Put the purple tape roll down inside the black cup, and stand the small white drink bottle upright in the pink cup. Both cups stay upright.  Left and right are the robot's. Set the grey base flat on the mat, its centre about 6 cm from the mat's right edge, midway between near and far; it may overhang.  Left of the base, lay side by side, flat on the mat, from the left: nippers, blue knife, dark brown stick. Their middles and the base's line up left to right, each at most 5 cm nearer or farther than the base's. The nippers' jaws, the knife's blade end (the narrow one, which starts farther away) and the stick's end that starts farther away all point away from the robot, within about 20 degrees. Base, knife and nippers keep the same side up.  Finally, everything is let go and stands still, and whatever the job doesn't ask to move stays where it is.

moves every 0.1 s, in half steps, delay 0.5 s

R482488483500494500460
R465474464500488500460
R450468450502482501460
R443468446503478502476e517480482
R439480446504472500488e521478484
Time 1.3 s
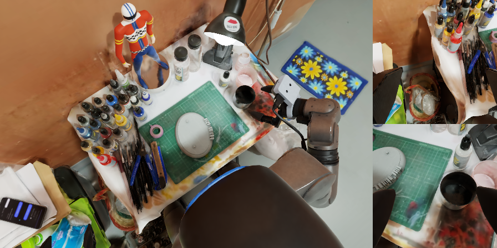C575 R548652310428558538552509585082e576639251 L440632231480559579595492530082e476630182

R432488447505466499500
R425504454508464498500
R425516459510462494500
R421528461509460492500
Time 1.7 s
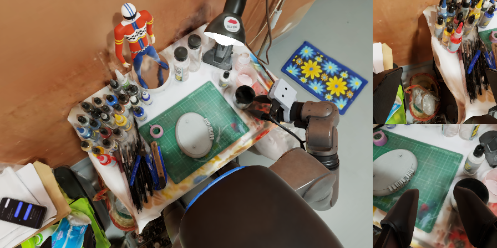C575 R542648303426558533545508589028e577637250 L440632231480559579595492530082e476630182

R417534464508462491500
R427538467507470483500e522456614
R438542464507474476500e510446635
R448540454507478476500
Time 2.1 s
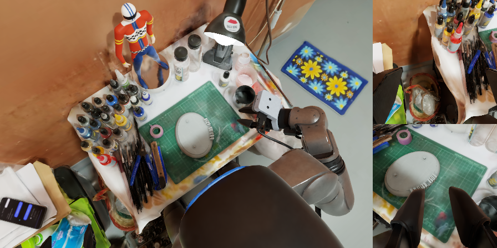C575 R532649296424561520528503596025e583632252 L440632231480559579595492530082e476630182

R456536452508482479500
R474538446508482479500
R481538445504482481500
R492544449497480482500
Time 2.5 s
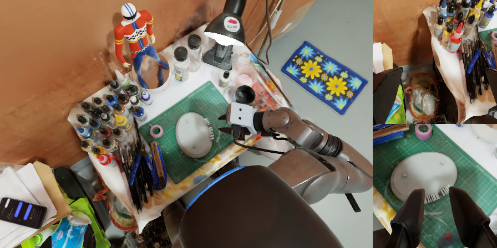C575 R520655292428569509507494600025e587623267 L440632231480559579595492530082e476630182

R496546459494476483500
R499544478491478483500
R495540497489478487500
R493536505483480490500
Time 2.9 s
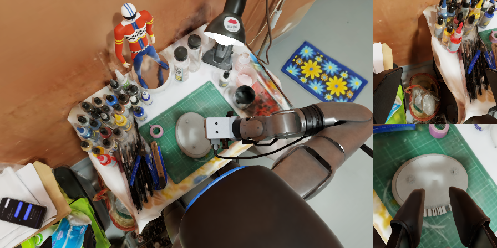C575 R512660287435575509494483598025e581616287 L440632231480559579595492530082e476630182

R490534510479482492500
R490520510486490496500
R492508509496496500500
R494498506
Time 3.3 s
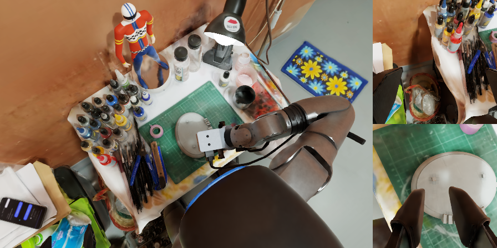C575 R511667281442581495480492598025e575619292 L440632231480559579595492530082e476630182

R493496508
R493496508
R493496508
R494496506
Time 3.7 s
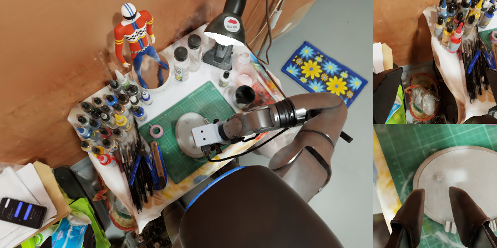C575 R511672282447583483473503596025e573620294 L440632231480559579595492530082e476630182

R494496506
R494496506
R494496506
R495496504
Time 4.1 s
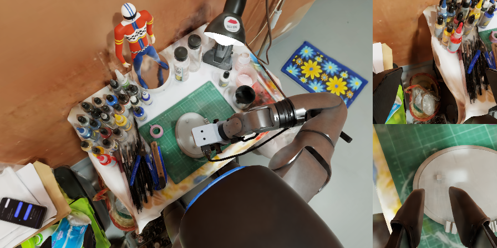C575 R510672282446582482473503596025e573620294 L440632231480559579595492530082e476630182

R495496504
R494496506
R495496504
R495496504
R494496506
R495496504
R495496504
R494496506
R494496506
R495496504
R494496506
R494496506
R494496506
R495496504
R486502504
R478506501
R477514503
R484518504
R487522506
R487522506
R489520507
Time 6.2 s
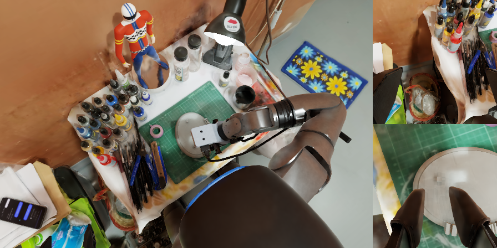C575 R509672281445582482472503596025e572621294 L440632231480559579595492530082e476630182

R490516506
R494508506
R494502506
R500502504
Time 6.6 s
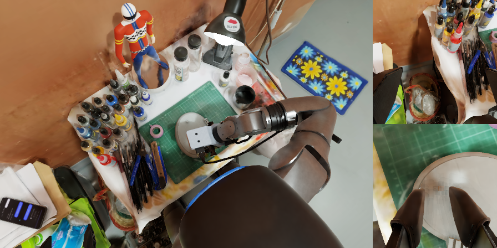C575 R507676281446582482473503596025e570625293 L440632231480559579595492530082e476630182

R500502504
R500500504
R500500504
R500502504
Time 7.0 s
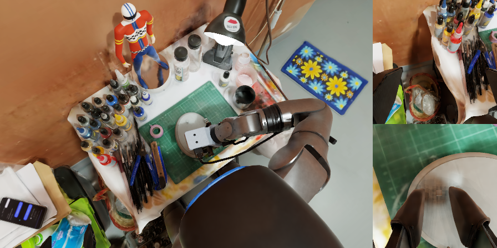C575 R506678281445582483473502596025e569626293 L440632231480559579595492530082e476630182

R500502504
R500502504503500499476
R500502504503500499476
R501500498498498499488
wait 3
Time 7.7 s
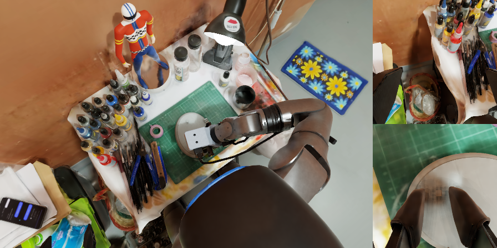C575 R505678282445582484473500596012e569626293 L440632231480559579595492530082e476630182

R501490503
R502478504
R508472509
R507470516503496502496
R513476526504490505496
R520484530501484505496
R535488548503478506496
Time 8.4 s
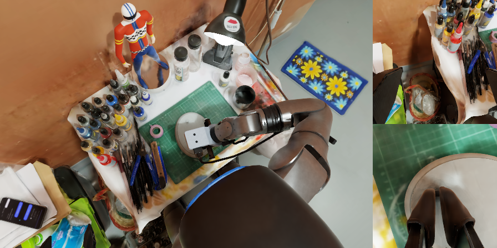C575 R506678281446582482472502596005e569625293 L440632231480559579595492530082e476630182

R545490558504474505496
R553490565504470505496
R550488566505468507496
R544490560505472507496
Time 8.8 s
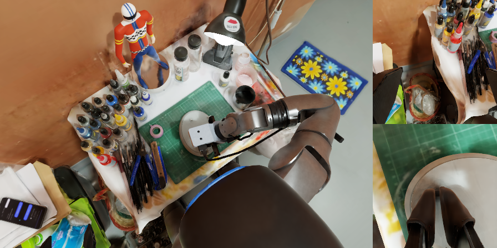C575 R511675284448583479468504595005e572620294 L440632231480559579595492530082e476630182

R538492554506476506496
R524498542504484505496
R517504535505492503496
R507510525505496503496
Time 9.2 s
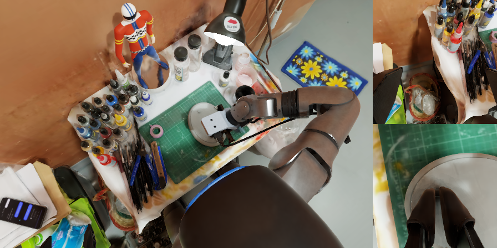C575 R521675293452582470454505589005e576613294 L440632231480559579595492530082e476630182

R499514518505498503496
R496510514
R497502512
R498498511
